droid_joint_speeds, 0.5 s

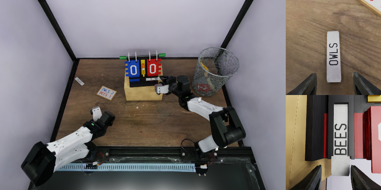R joints 22 86 43 24 -15 -84, 399 -100 190, 76 57 -32, 37 3 93, 36. L joints -39 54 16 -28 -38 -52, 205 284 48, 63 29 -71, 40 -91 -2, 43. Camera -172 3 959, 52 1 -86, 0 -100 -1

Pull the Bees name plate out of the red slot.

[0.00, 0.00, 0.00, 0.00, 0.00, 0.00, 0.61, 0.00, 0.00, 0.00, 0.00, 0.00, 0.00, 0.53]
